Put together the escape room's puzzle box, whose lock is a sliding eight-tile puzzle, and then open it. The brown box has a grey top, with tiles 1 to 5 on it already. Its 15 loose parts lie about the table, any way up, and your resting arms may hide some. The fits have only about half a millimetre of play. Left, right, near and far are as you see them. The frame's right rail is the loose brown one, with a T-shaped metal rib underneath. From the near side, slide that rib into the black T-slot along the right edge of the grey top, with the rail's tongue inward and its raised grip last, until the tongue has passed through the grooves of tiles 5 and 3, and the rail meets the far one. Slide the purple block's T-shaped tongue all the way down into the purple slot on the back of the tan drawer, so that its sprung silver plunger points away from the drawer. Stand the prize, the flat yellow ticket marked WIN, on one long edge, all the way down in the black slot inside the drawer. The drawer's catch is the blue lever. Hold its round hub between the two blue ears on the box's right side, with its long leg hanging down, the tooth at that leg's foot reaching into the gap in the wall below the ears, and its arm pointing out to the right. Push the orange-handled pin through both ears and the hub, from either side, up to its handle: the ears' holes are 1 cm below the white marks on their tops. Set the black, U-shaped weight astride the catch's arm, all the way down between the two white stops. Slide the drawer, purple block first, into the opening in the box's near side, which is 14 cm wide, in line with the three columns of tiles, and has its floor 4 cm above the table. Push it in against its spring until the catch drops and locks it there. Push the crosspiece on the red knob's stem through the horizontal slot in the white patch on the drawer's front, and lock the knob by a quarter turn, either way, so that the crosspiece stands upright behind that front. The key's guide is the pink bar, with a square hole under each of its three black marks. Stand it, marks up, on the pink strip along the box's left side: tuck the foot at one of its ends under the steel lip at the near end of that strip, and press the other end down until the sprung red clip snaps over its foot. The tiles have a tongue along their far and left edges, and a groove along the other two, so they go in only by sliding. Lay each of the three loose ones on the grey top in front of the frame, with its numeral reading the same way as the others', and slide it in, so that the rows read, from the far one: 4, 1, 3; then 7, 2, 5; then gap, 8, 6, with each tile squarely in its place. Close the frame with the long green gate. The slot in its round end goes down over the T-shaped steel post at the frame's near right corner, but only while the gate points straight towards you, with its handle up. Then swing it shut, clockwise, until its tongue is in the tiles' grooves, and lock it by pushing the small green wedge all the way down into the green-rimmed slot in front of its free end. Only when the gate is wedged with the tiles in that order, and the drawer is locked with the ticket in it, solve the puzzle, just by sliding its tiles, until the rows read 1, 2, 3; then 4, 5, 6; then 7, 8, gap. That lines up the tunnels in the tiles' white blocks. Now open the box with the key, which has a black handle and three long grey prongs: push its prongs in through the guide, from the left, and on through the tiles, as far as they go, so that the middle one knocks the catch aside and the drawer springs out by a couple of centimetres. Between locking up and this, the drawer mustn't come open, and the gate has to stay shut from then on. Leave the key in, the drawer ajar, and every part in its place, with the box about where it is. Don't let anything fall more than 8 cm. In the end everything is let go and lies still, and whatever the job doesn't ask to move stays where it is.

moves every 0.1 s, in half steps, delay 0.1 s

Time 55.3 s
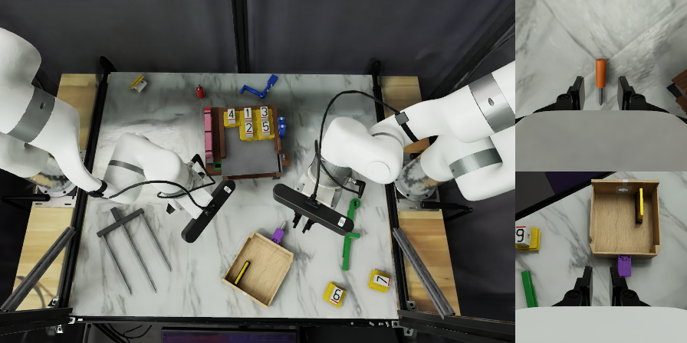C570 R524711291478585453588497453017 L451733314501600500562500578039

R564454541528500489500 L497506501
R571446554535502487500
R580440566537504486500
R570436558532504488500
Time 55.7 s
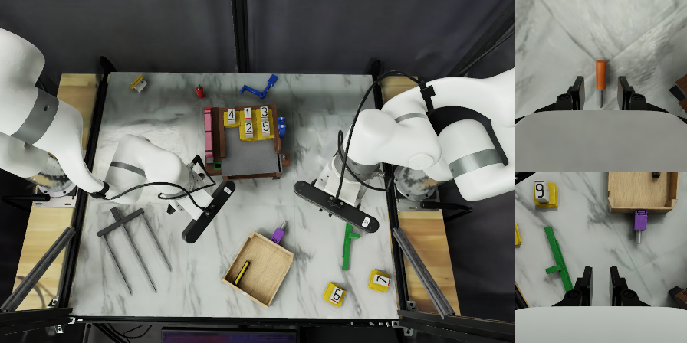C570 R542701302491597477587497451017 L451735314501600500562500578039

R564438547529502490500
R546452532522498493500
R531464520512498496500
R522478515508500496500
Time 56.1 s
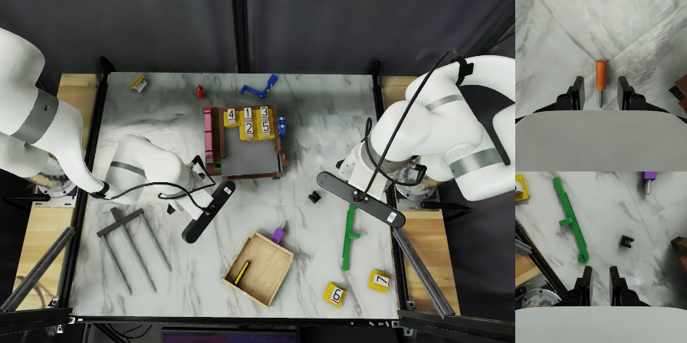C570 R555691312499600496587499450017 L451735314501600500562500578039

R514484509507500498500
R507492503
R503496499
hold
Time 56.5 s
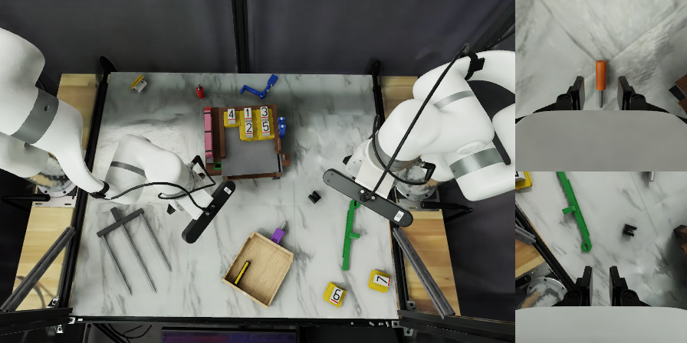C570 R558689314500600500587500450017 L451735314501600500562500578039

hold
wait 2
L501518498
L503534497
L498544499
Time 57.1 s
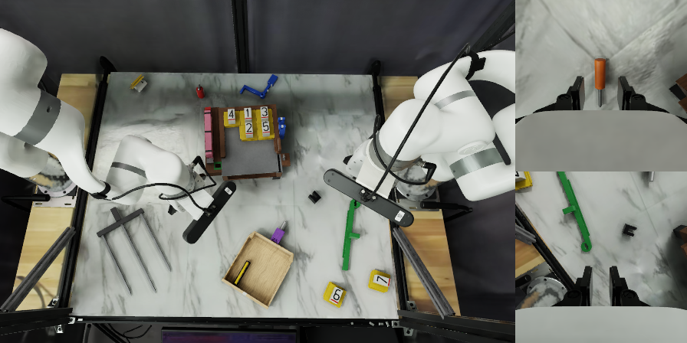C570 R558689314500600500587500450017 L452737314501600500562499578039

L498542499
L496532500
L496524500
L498514499501500503461
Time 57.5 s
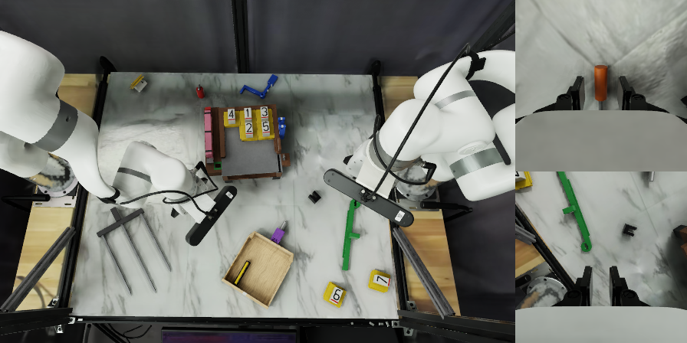C570 R558689314500600500587500450017 L451744314501600500562500578039

L498508499501500503461
L503502499500500500472
L500500500500500500486
L500500500500500500486
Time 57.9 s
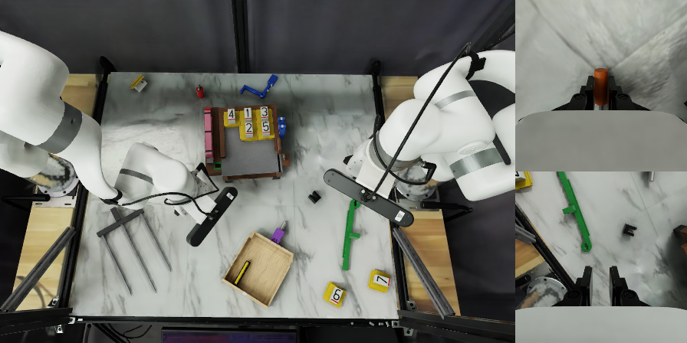C570 R558689314500600500587500450017 L451745314500600500562500578014

L500500500500500500486
R493506514 L500488500
R487512529 L500474500
R478522554501502498518 L503466499
R469528572501502498518 L503466499
R459538593501502498512 L503472499
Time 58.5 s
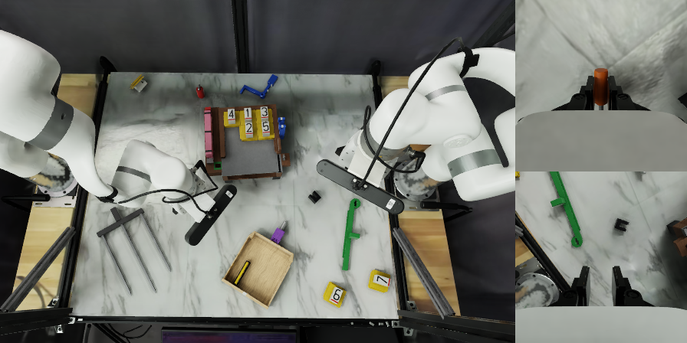C570 R554692322500600500587500451028 L451741314500600500562500578014

R451544608 L503478499
R451546614 L503490499
R448544615 L503496499
R450544616
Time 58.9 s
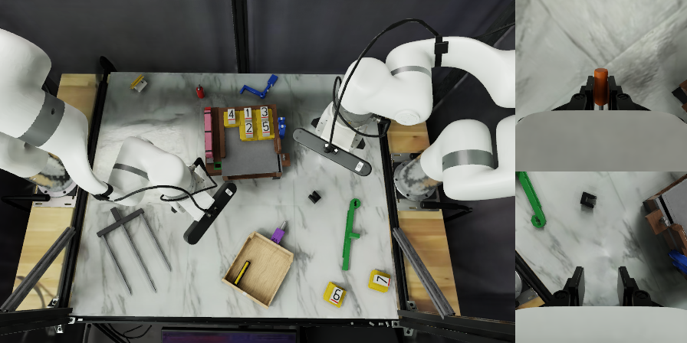C570 R543700344500600501588500452035 L451737314500600500562500578014

R452546617
R454546617
R454546617
R453546619
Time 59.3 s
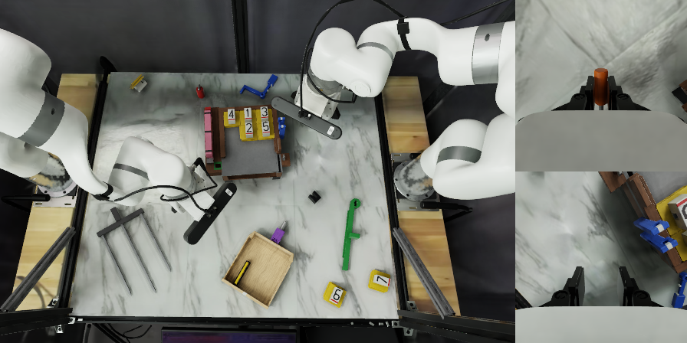C570 R533709368500600501587500451035 L451737314500600500562500578014

R452546619
R454548617
R453548619
R453550619
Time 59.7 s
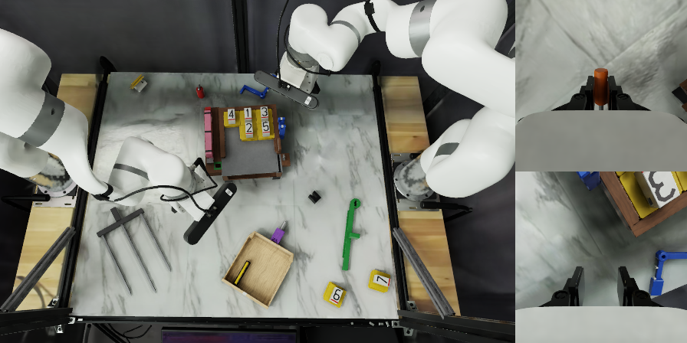C570 R523718392501600501587500451035 L451737314500600500562500578014

R453552619497504501500
R457546610
R460540600
R469534572
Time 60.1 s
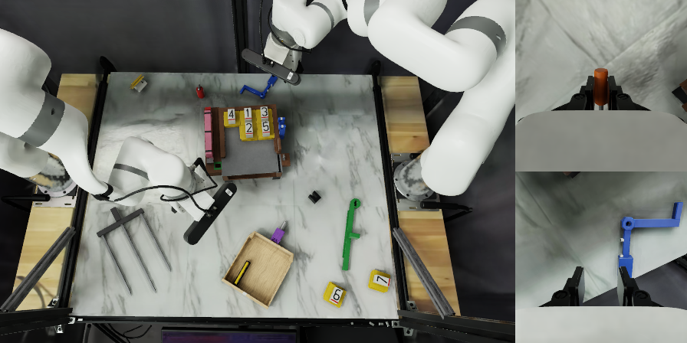C570 R515728415501600499587499450035 L451737314500600500562500578014

R480532548
R489528524
R497524509
R499514502
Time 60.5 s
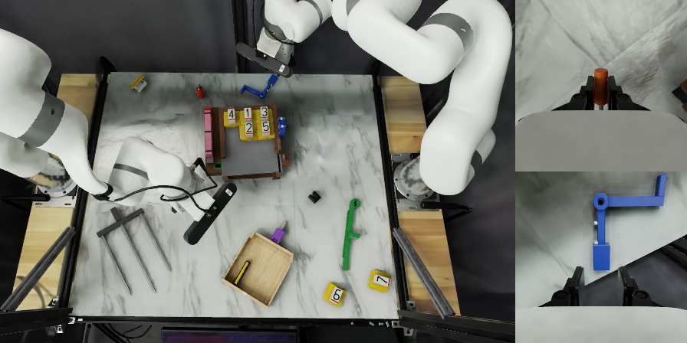C570 R511734423500600499586499450035 L451737314500600500562500578014

R500504500
hold
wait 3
R499518502
R500536500
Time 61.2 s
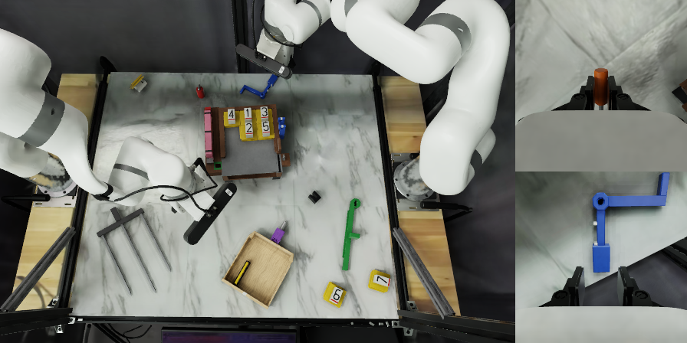C570 R511736423500600500586500450035 L451737314500600500562500578014

R501546496
R501544496
R501534498
R503524499
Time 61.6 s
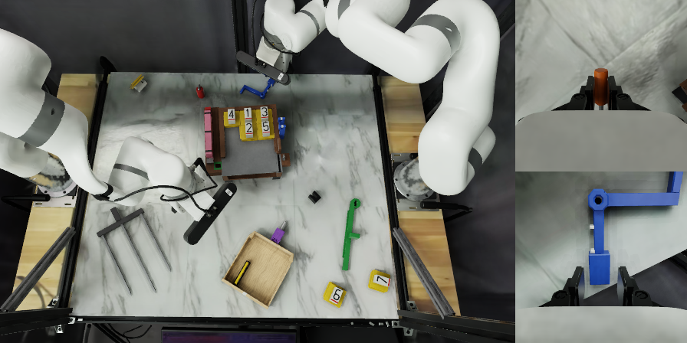C570 R510743423500600500586500450035 L451737314500600500562500578014

R500512500500498500465
R500506500500498500465
R500502500500500500476
R501502498501500498479
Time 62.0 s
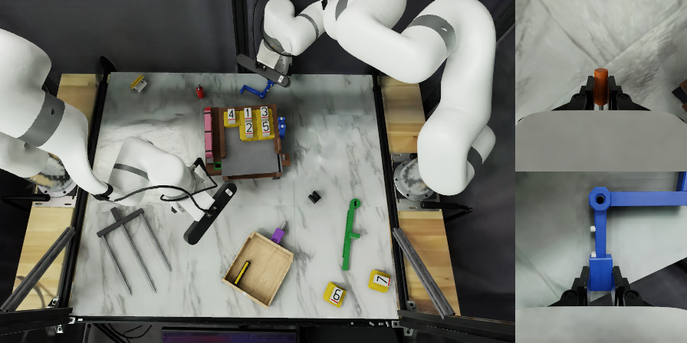C570 R511746423500600500587500450022 L451737314500600500562500578014

R501502498501500498479
R501502498500500500479
hold
hold
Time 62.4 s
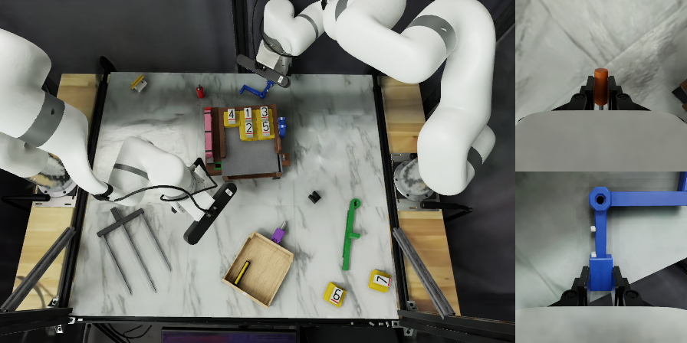C570 R511746423500600500587500450022 L451737314500600500562500578014

hold
R500484500
R499466502
R516458491495506496490
R538460478488512491490
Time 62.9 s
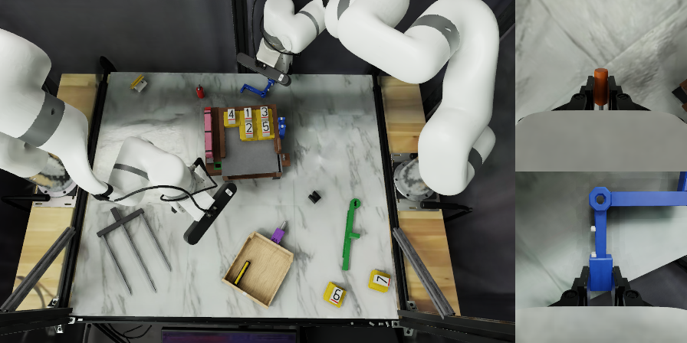C570 R512742422502600498586497449022 L451737314500600500562500578014

R571478454478522485490
R592490436469530480490
R597492423465532479490
R592484419465530479490
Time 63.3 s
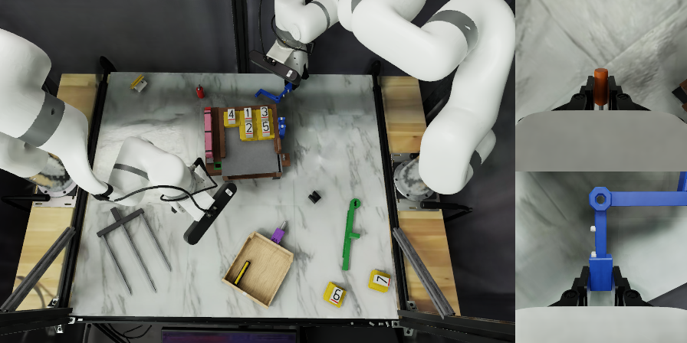C570 R528739410513597478574476438022 L451737314500600500562500578014

R587476411462530475490
R580470406462530475490
R564466409460530476490
R555462410456530475490
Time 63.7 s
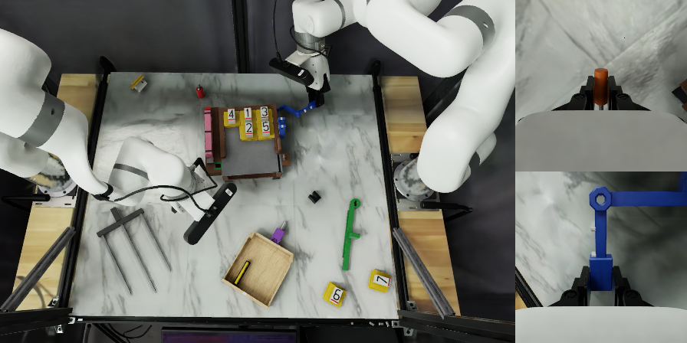C570 R544735393521585451555449434022 L451737314500600500562500578014

R536464422453528476490
R520464429453526476490
R503466446453524476490
R493464457452524476490
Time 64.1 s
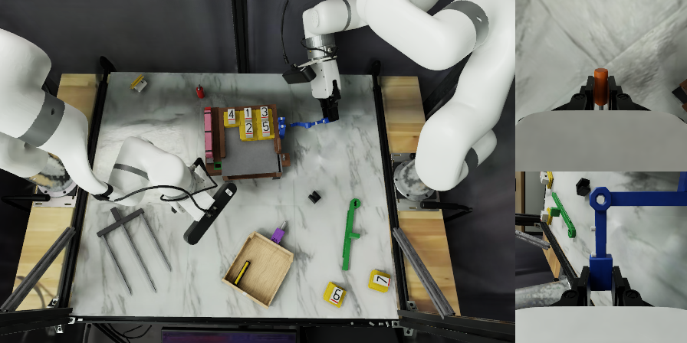C570 R552726374521558421529419449022 L451737314500600500562500578014

R485466473449522477490
R479468482448518479490
R479472494455514483490
R482474502463512486490
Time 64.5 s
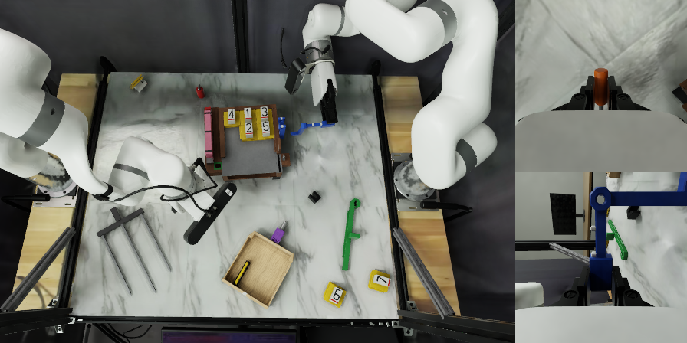C570 R549717365513515402505401485021 L451737314500600500562500578014

R475484504478508492490
R467496503490502498490
R470498501
R477502500
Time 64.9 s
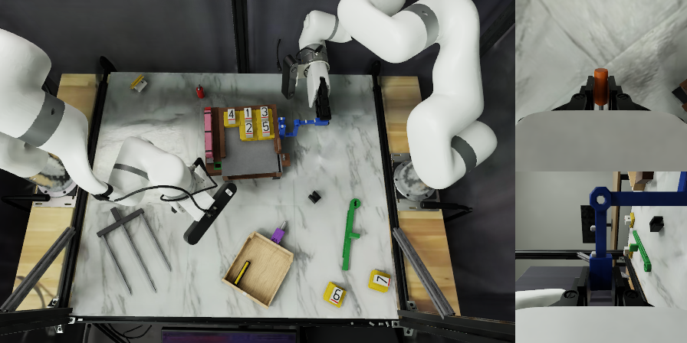C570 R544714365509499400500400501022 L451737314500600500562500578014

R485500501
R489500500
R491500501
R491500501
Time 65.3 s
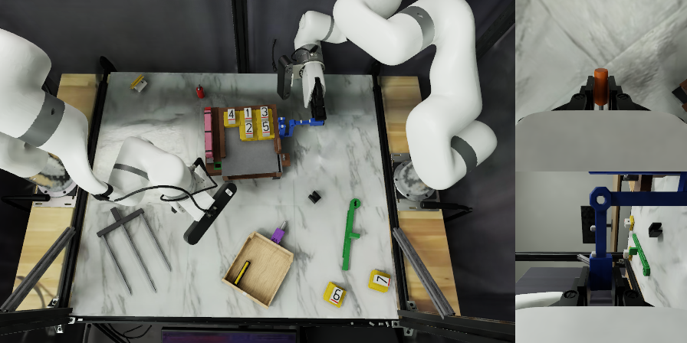C570 R541714365509499400500400501022 L451737314500600500562500578014

R496500500
hold
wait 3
R495500502502500501507
R490500503
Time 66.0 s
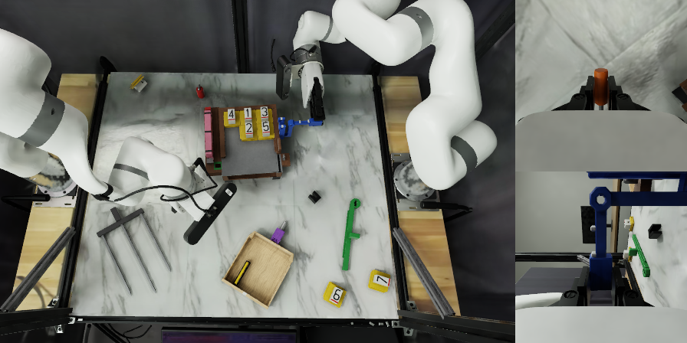C570 R540714365509499400500400501022 L451737314500600500562500578014

R487500501
R487500500
R487500500
R485500499
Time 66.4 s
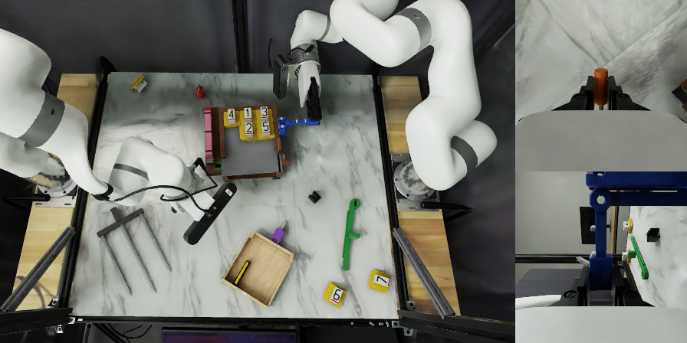C570 R538714365509500400500400500022 L451737314500600500562500578014

R482500497
R484500498
R487500500
R491500501
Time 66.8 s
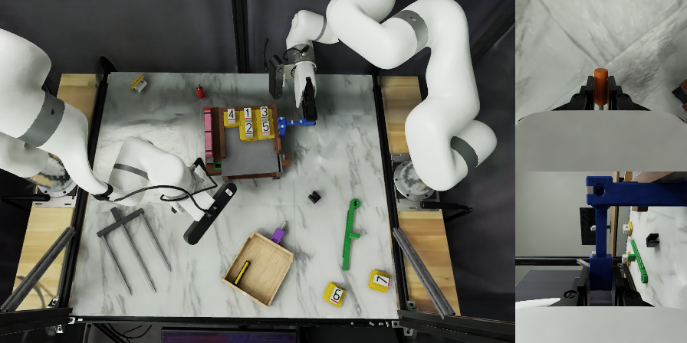C570 R535714365509500400500400500022 L451737314500600500562500578014

R496500500
hold
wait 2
L513494500500492500490
L523486502500484500490
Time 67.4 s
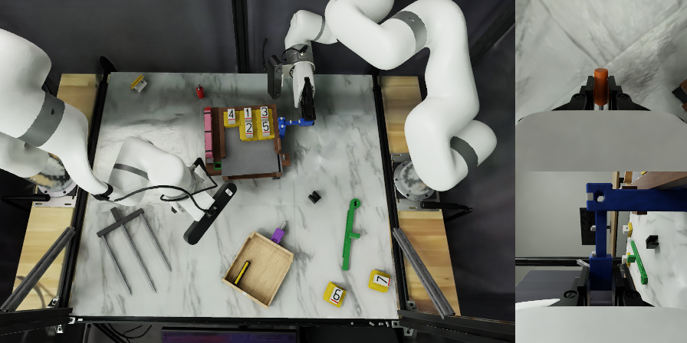C570 R534714365509500400500400500022 L451737314500600500561500579014

L544476503501472498490
L557468506501464498490
L576456509499452497490
L586448511500442496490
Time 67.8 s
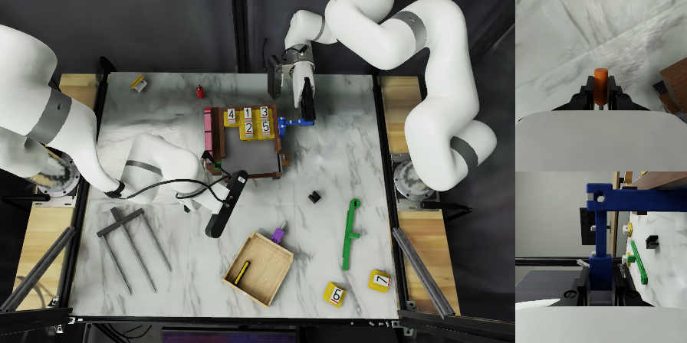C570 R534714365509500400500400500022 L458733315500600501545499589014

L591450515500440496490
L586456515499442497490
L583464518499442497490
L582468520500440496490
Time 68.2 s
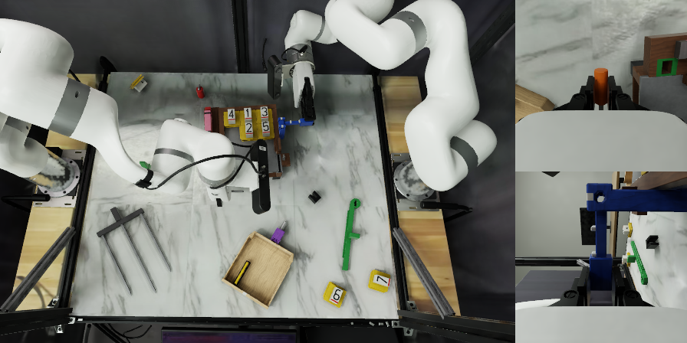C570 R534714365509500400500400500022 L477722318501600500495500600014

L577474522499440497490
L574476524499440497490
L571480527499440497490
L569482528499440497490
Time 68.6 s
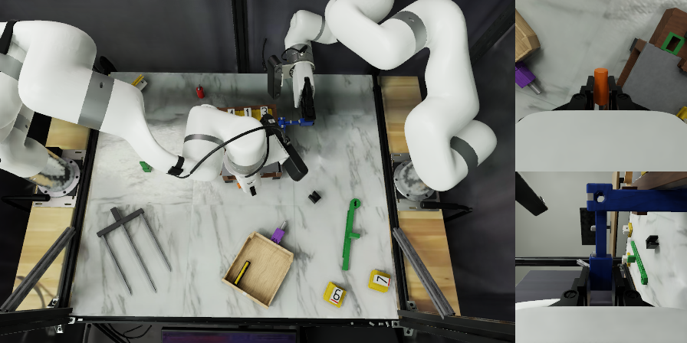C570 R534714365509500400500400500022 L491717323502600501450500587014

L563486530500440500490
L562486529498442499490
L561486531499442497490
L555486535500440500490
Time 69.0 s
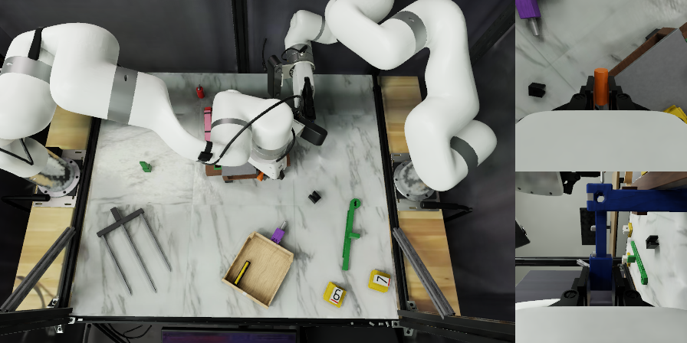C570 R534714365509500400500400500022 L502715328501600501420500560014

L549490535498440499490
L548492537498440499490
L539492534500448500490
L534494530500456500490
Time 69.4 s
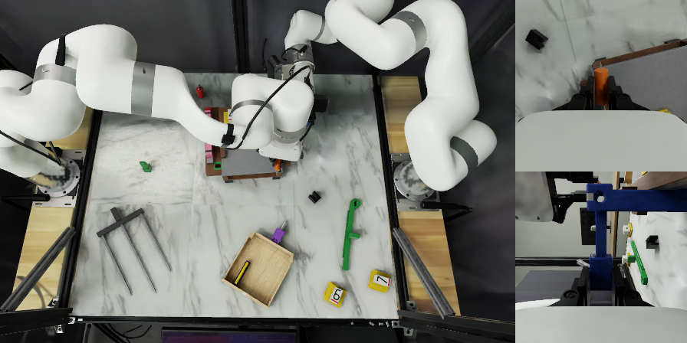C570 R534714365509500400500400500022 L513712336500600500401500513014

L521500529500470500490
L513506533499480497490
L503508527500490500490
L499510521
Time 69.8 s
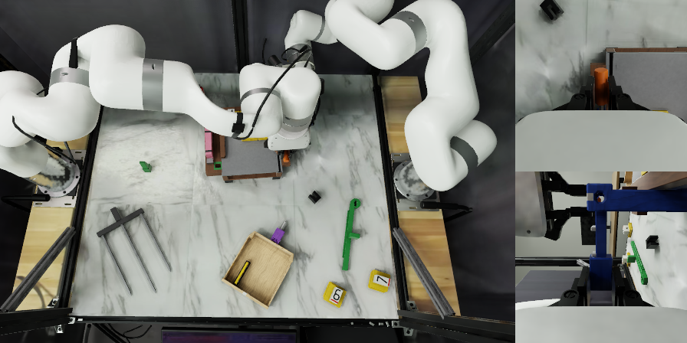C570 R534714365509500400500400500022 L516712342500600500400500492014

L500510513
L500506511
L499504508
L499504508
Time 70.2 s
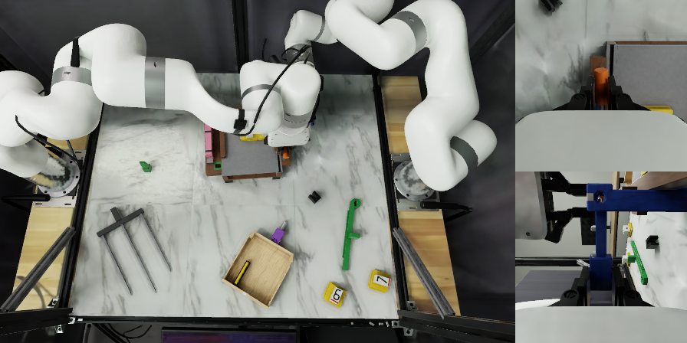C570 R534714365509500400500400500022 L516714344500600500400500492014

L498504506
L499504502
hold
hold
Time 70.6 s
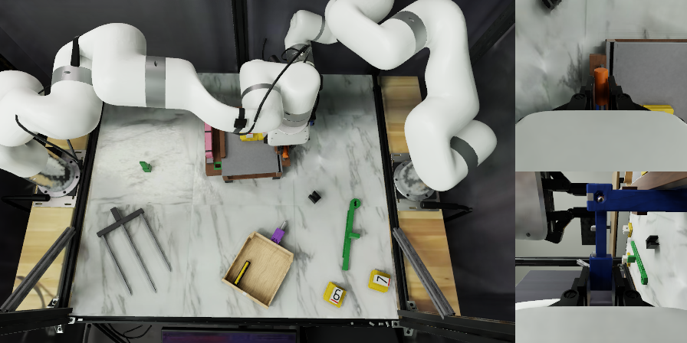C570 R534714365509500400500400500022 L516714345500600500400500492014

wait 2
L500500506500500500508
L500500511
L500500511
L499500508
L498500510
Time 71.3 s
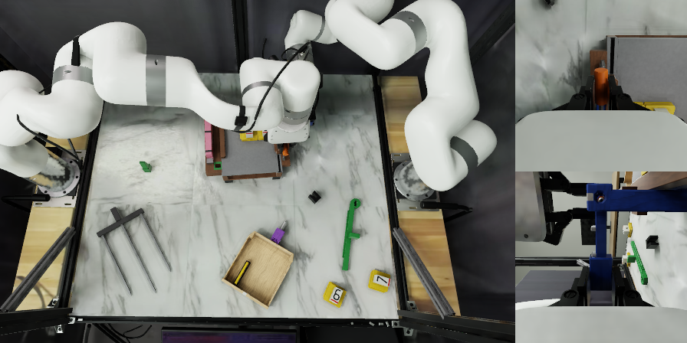C570 R534714365509500400500400500022 L516714346500600500400500492015

L500500513
L500500511
L500500513
L498500516
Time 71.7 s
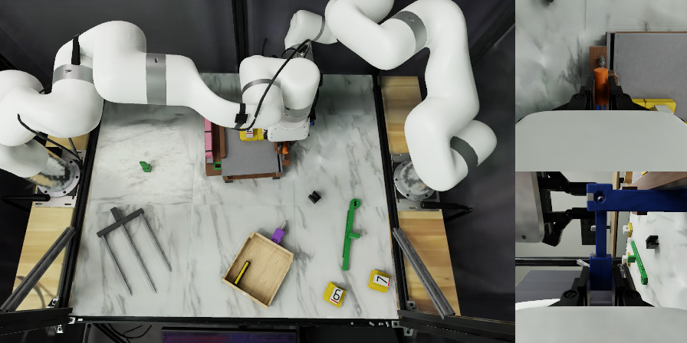C570 R534714365509500400500400500022 L516714348500600500400500492015

L499500521
L499500521
L500500517
L499500515
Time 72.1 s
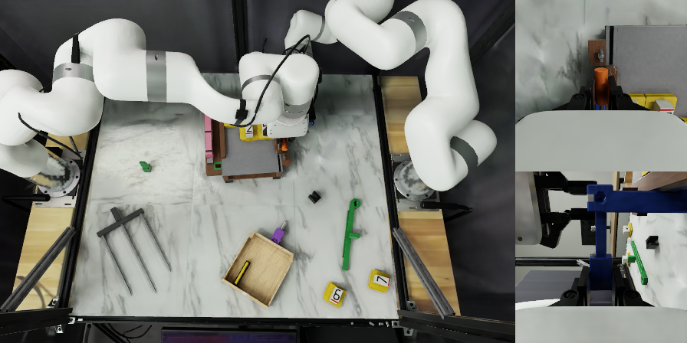C570 R534714365509500400500400500022 L516714351500600500400500492015

L500500506
hold
hold
R499500502500500500514
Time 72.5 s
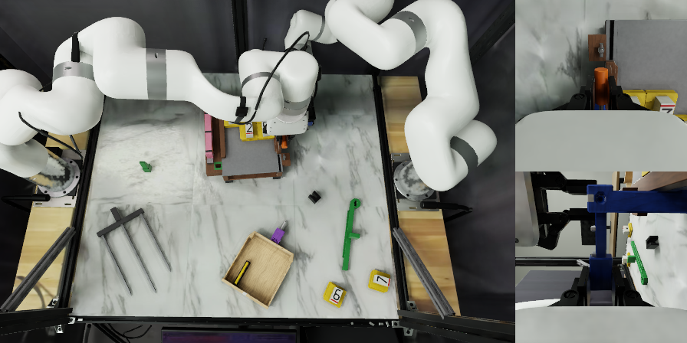C570 R534714365509500400500400500022 L516714352500600500400500492015

R499500504500500500512
R499500502500500500509
hold
hold
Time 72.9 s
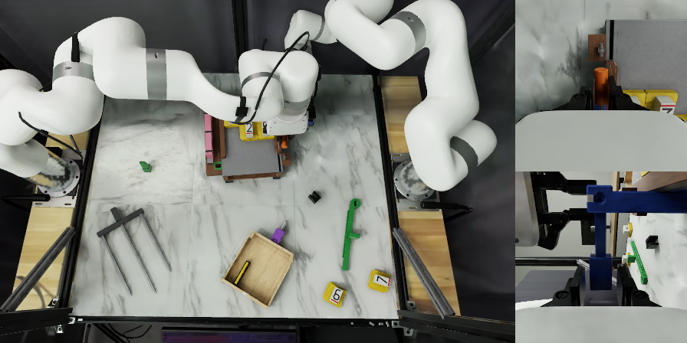C570 R534714365510500400500400500033 L516714352500600500400500492015

hold
L499500508
L498500516
L499500521
L498500516
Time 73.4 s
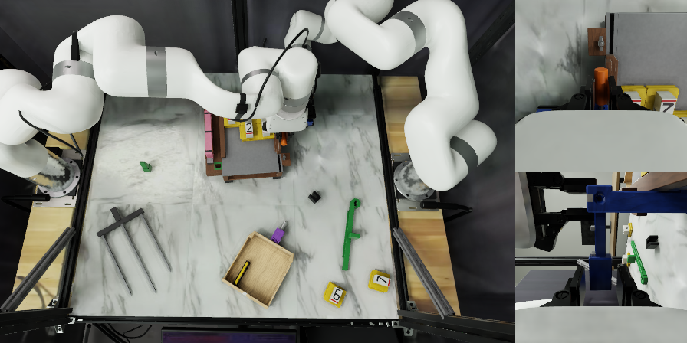C570 R534714365510500400500400500033 L515714354500600500400500492015

L499500508
hold
hold
hold
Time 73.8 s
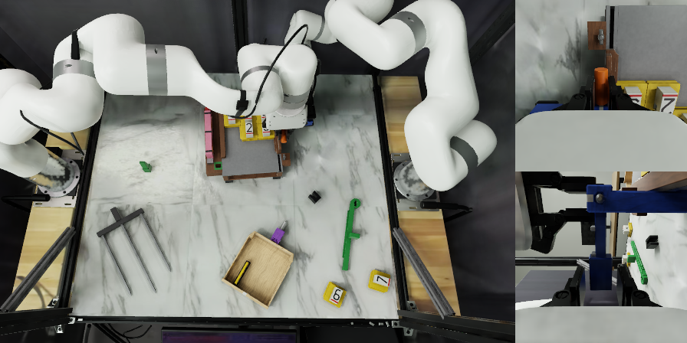C570 R534714365510500400500400500033 L515714356500600500400500492015

L500500500500500500514
L500498500500500500512
L500496500500500500509
L500494500
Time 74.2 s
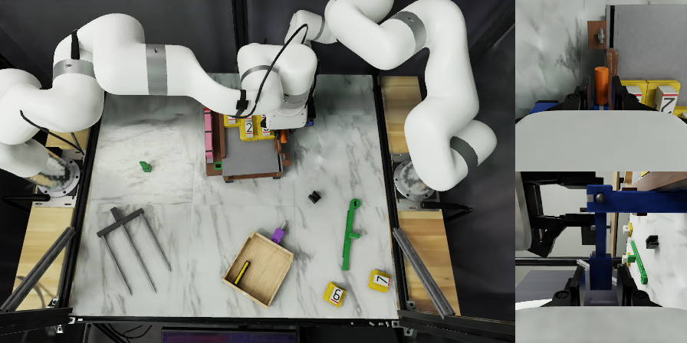C570 R534714365510500400500400500033 L515714356500600500400500492025

R498500516 L500482500
R496500533 L500472500
R494470532 L494446498
R493440523 L486426497
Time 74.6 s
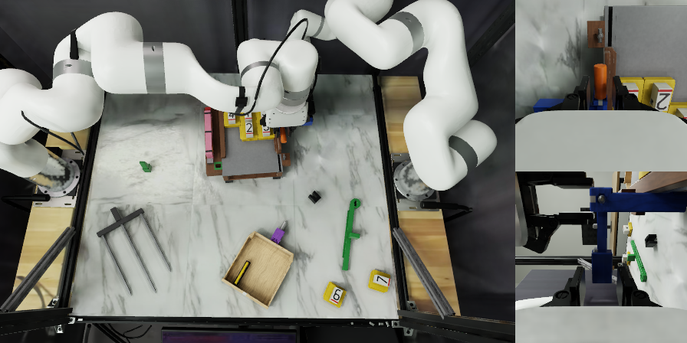C570 R533712369510499400500400500033 L515710356499600500400499492026

R493404506505498498514 L476394495
R495384492507498494514 L466380494
R496406458521490478510 L468382467501492496500
R498442431536484462500 L470396438501484496500
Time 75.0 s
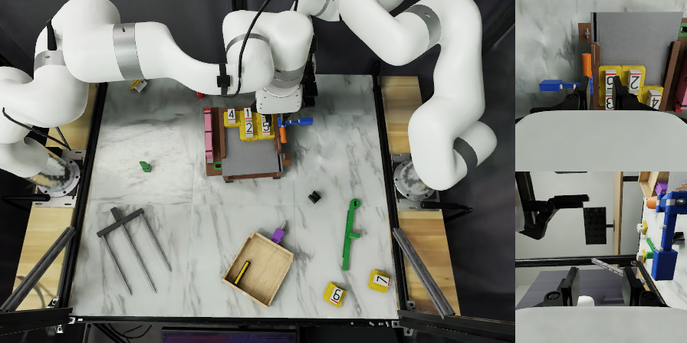C570 R532694369511504401493400495046 L509689354499600500401499490026

R500470419541484460500 L477428402501480498500
R505492423542486462500 L487454386501474498500
R511508425544488463500 L492484373500472500500
R513516430547490466500 L496500373500470500500
